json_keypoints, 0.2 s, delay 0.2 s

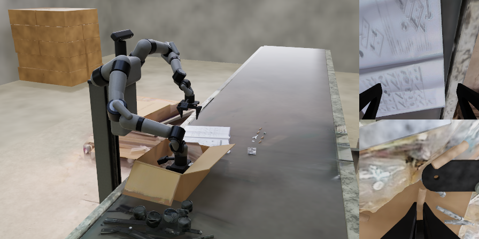R 427 -308 16, 1 0 -100, 5 100 0, 7. L 303 190 148, -1 1 -100, -100 -1 1, 89. Camera 903 -1660 839, -32 89 -34, 94 34 0
{"right": {"points": [426.6, -308.1, 136.5, 426.6, -321.9, 16.5, 428.0, -294.8, 16.4]}, "left": {"points": [304.4, 188.1, 267.7, 248.9, 189.2, 148.1, 357.8, 190.4, 147.2]}}

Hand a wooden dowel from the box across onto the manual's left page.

{"right": {"points": [425.3, -305.6, 163.7, 424.4, -314.9, 43.6, 425.3, -294.9, 43.7]}}
